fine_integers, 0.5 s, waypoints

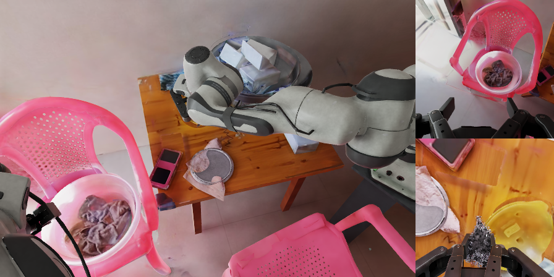R 546 -79 101, 13 -16 -98, 95 -28 17, 37. L 352 525 412, 49 -1 -87, 1 -100 1, 88. Camera -9 397 947, 45 -40 -80, -66 -75 0
54615,-7881,10112,23557,17469,71,3659,35151,52494,41161,30276,148,7957,8820

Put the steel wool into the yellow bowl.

62629,-11318,7635,18520,21847,-3242,0,35151,52494,41161,30276,148,7957,8820
